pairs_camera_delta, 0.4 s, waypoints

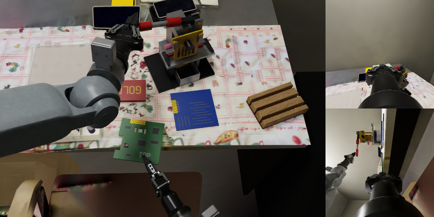R -52 142 911, -52 -75 41, -1 48 88, 4. L -67 -237 810, 23 -76 61, 97 20 -11, 3. Camera 876, 0 -47 -88

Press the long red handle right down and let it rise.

R: position x=+30 y=-35 z=-20 rotation rx=+1.0 ry=-1.8 rz=-3.3 grip=-4 | L: position x=+0 y=+0 z=+0 grip=+1
